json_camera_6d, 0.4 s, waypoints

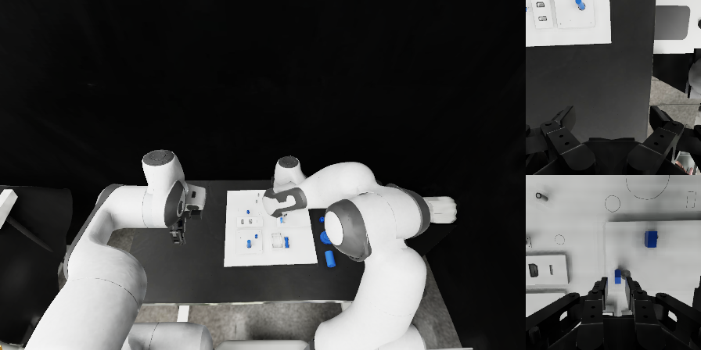R 81 164 1186, -2 64 77, 100 -1 4, 22. L -251 175 878, -3 66 75, 1 75 -66, 85. Camera 1093, 2 -65 -76
{"right": {"position": [0.081, 0.164, 1.186], "rotation": [-0.031, -0.769, 0.639, 0.999, -0.011, 0.035], "gripper": 0.022}, "left": {"position": [-0.251, 0.175, 0.878], "rotation": [0.999, 0.014, 0.030, 0.009, 0.750, -0.662], "gripper": 0.085}}

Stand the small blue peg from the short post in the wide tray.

{"right": {"position": [-0.020, 0.137, 1.198], "rotation": [0.472, -0.665, 0.579, 0.881, 0.372, -0.291], "gripper": 0.040}, "left": {"position": [-0.251, 0.175, 0.878], "rotation": [0.999, 0.014, 0.030, 0.009, 0.750, -0.662], "gripper": 0.085}}
